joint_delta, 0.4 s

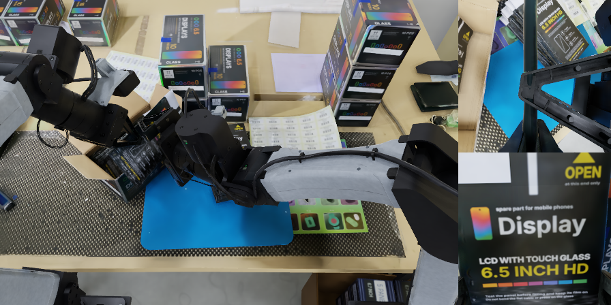R joints 63 108 69 16 12 91, 283 162 175, 59 71 -38, -19 -33 -92, 92. L joints -6 76 69 -65 30 13, 265 198 204, 23 -53 -82, -46 -80 39, 8. Camera -129 24 731, 57 0 -82, 2 -100 1

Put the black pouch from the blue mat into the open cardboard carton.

R501501504497501500506 L499499500502494501494
